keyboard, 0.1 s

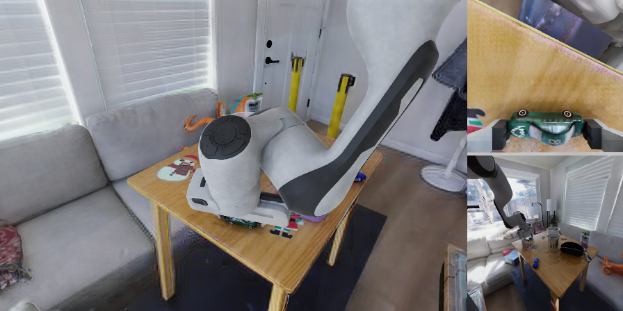R 22 415 429, 11 91 41, -97 0 26, 72. Camera 431, 1 52 86, 100 -1 0

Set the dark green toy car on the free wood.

> x4
